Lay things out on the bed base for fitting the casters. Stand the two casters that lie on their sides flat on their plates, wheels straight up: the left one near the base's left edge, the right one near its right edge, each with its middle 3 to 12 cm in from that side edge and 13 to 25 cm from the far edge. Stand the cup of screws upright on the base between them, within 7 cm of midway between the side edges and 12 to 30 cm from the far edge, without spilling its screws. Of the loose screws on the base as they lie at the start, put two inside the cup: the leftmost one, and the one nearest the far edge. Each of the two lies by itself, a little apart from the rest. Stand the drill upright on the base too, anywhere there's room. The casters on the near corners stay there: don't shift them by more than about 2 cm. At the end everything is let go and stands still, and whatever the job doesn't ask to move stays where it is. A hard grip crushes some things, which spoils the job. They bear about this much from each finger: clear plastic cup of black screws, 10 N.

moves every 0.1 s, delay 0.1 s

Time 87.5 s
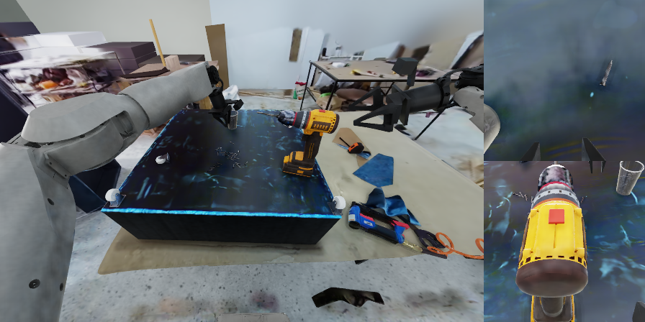C544 R576551349415543530533500594089e671561242 L483593408524597502461512409025e423546309 E500543

L505502484497517510500
L503506484497517511500
L503508489498511507500
L503509494500506504500
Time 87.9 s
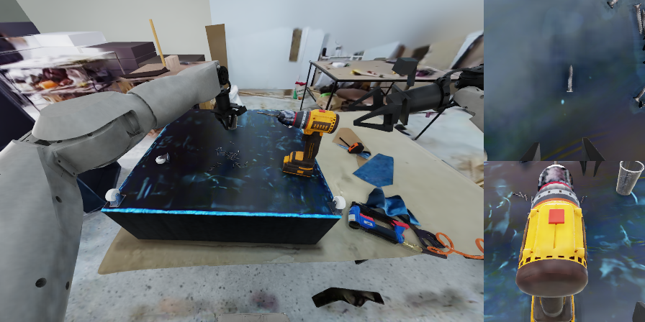C544 R576551349415543530533500594089e671561242 L484595402511599494440502420025e426546310 E500543

L501510497500503503500
L500510497500503502500
L500508498
L499507499
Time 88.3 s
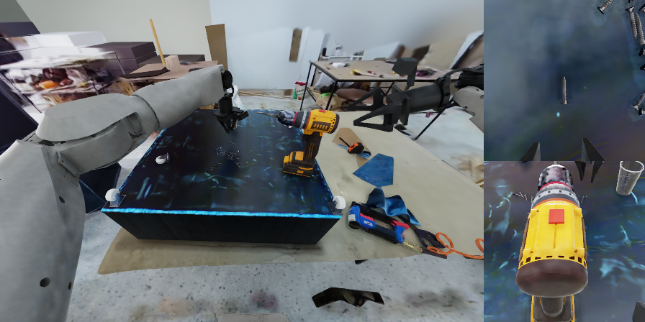C544 R576551349415543530533500594089e671561242 L485598400508599493436500423025e426547310 E500543

L500506500
L500506500
L500507499e501508500
L500507499e501508500
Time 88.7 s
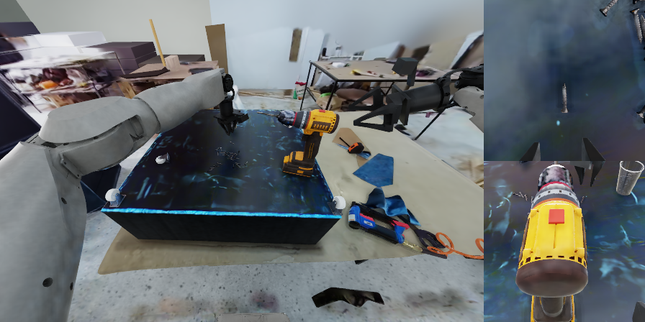C544 R576551349415543530533500594089e671561242 L486601400507600494436500424025e426548310 E500543

L500506498
L498502499
L499499500
L498498500
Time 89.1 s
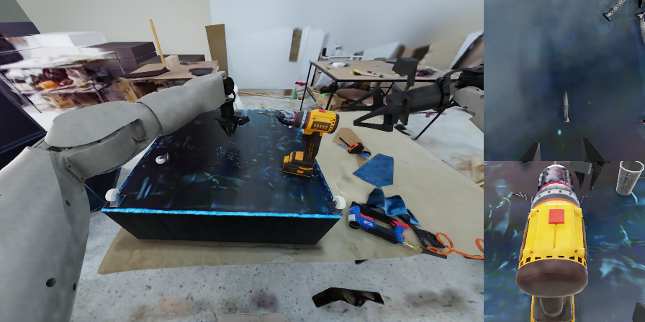C544 R576551349415543530533500594089e671561242 L486603400508600494435500424025e427550310 E500543

L498498500
L499498500
L499498501
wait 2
L497507500501498500500
L494515500502496498500
L493522500502497498500
L492527499
L497522499
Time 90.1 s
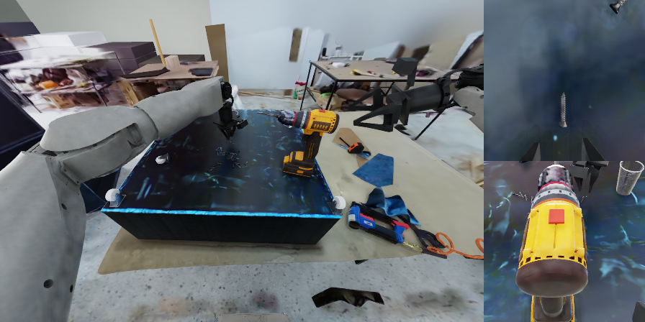C544 R576551349415543530533500594089e671561242 L485607400509600497438503422025e424552309 E500543

L502514499
L502509500e501511499
L502509501e501511499
L502512498499499499495
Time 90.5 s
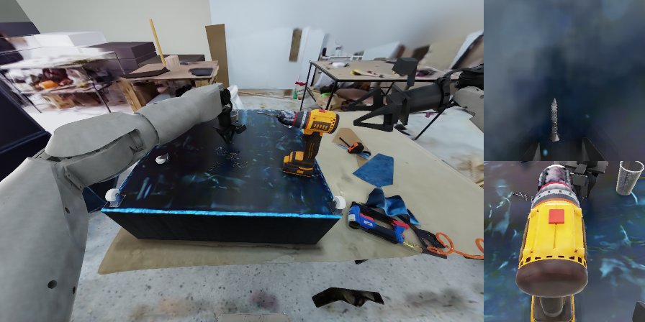C544 R576551349415543530533500594089e671561242 L483612400508600497438503421025e423556309 E500543

L501508498499499500495
L501508498499500500492
L502508499500500499492
L502508499500500499492
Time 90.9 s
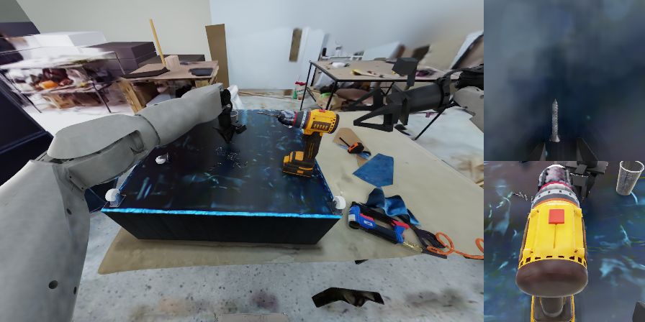C544 R576551349415543530533500594089e671561242 L483613400508600497439503421019e423557309 E500543

L502508499500500499494
L503508499500500499495
L503508499500500499495
L502508500500500499495
